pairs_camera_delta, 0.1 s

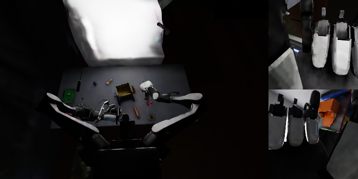R 86 42 1254, -47 55 68, 31 83 -46, 60, tips 37 117 72, 41 31 80, 24 76 9, 40 74 -4, 55 73 -17. L -128 137 1126, 27 -18 94, 87 47 -16, 32, tips 32 -100 73, 32 -42 76, 19 -71 12, 33 -72 -1, 47 -71 -13. Camera 1194, 1 -48 -88

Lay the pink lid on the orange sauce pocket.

R: position x=+27 y=+18 z=-3 rotation rx=+0.6 ry=+2.5 rz=-1.4 grip=-6 thumb thumb_x=+0 thumb_y=-1 thumb_z=+0 index index_x=+0 index_y=+1 index_z=+0 middle middle_x=+0 middle_y=+0 middle_z=+0 | L: position x=+10 y=+17 z=-14 rotation rx=-3.0 ry=-1.0 rz=-4.2 grip=+9 thumb thumb_x=+0 thumb_y=-1 thumb_z=+0
